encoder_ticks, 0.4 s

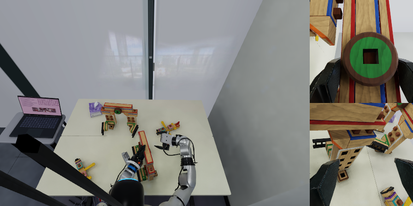R joints -65 -49 20 37 24 -2 76, 383 -115 203, 34 85 -40, 91 -18 39, 69. L joints -35 9 -37 -37 -92 -22 55, 311 -41 226, 87 -50 -1, 1 -1 100, 64. Camera -62 -68 1000, 68 -4 -73, -3 -100 2
1306,1489,2270,2469,2325,2029,2914,69,1651,2146,1631,1627,996,1802,2676,64

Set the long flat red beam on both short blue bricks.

1306,1489,2270,2469,2325,2029,2914,70,1667,2144,1619,1631,1005,1802,2656,22
